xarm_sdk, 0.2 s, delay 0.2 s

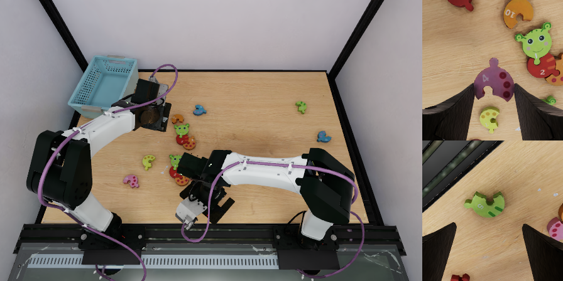R 106 -4 66, -23 19 -95, 64 77 0, 86. L 383 193 103, 58 -8 -81, -22 -97 -6, 50. Camera -119 -3 849, 50 0 -86, 0 -100 0
right.set_servo_cartesian([106.1, -3.9, 65.7, -179.8, -17.4, 140.4])
right.set_gripper_position(818)
left.set_servo_cartesian([382.9, 192.6, 102.7, -175.9, -35.8, -15.1])
left.set_gripper_position(475)

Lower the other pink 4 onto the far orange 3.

right.set_servo_cartesian([100.0, -6.3, 64.1, -180.0, -15.4, 140.9])
right.set_gripper_position(823)
left.set_servo_cartesian([393.2, 132.8, 88.4, -177.3, -30.7, -23.7])
left.set_gripper_position(348)
